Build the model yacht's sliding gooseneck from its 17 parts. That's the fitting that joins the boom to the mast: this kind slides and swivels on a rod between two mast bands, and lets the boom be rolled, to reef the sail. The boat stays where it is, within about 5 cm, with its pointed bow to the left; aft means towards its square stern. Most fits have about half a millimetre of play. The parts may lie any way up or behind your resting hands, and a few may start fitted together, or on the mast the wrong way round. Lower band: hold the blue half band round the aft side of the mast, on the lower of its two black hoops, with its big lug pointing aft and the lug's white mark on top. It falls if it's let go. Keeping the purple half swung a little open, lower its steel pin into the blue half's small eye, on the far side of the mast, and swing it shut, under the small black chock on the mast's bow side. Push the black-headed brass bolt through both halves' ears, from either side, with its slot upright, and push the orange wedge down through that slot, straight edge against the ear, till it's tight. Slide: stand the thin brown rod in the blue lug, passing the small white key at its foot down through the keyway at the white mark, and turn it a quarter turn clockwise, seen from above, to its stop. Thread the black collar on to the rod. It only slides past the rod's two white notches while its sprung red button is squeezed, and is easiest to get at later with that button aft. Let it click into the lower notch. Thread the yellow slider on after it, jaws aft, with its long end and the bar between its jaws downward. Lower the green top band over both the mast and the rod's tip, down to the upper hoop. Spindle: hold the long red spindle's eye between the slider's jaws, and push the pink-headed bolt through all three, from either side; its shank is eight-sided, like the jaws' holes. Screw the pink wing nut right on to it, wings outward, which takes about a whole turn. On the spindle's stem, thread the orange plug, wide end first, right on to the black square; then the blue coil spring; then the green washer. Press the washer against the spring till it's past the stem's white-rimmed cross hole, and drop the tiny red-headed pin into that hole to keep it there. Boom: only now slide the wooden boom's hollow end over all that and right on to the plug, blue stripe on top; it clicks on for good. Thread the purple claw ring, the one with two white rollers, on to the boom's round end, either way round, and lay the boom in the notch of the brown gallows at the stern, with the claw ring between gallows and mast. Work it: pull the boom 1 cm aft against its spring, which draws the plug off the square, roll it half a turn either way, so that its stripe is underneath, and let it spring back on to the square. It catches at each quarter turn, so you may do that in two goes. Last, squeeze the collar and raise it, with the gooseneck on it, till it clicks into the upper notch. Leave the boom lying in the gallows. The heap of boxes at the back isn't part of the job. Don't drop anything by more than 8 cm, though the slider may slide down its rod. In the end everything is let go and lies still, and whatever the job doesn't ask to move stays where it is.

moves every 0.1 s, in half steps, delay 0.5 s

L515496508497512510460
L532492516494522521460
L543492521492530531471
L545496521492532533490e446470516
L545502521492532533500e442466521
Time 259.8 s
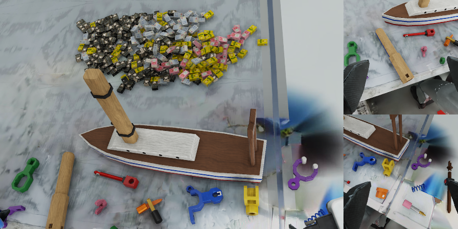C554 R525629291478558578597504524082e502613227 L391633307544559568586493450082e397617241

L549508520492532531500
L553514520491530527500
L547520521492530531500
L543526519492530531500
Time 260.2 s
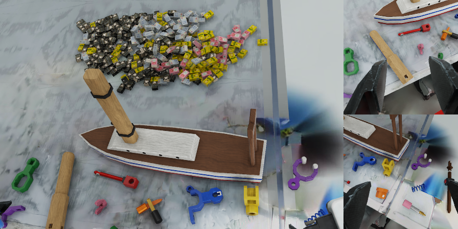C554 R525629291478558578597504524082e502613227 L396632310545566560579501439042e393616244

L540530517490530531500
L540534517490530531500
L539538520490528533500
L536546518490528533500
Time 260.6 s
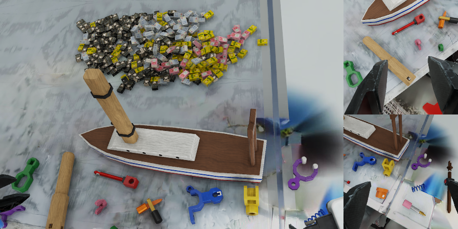C554 R525629291478558578597504524082e502613227 L404634314543578547564510424041e384611250

L536548518490528535500
L534552516490528535500
L532554518490528535500
L530558519490528535500
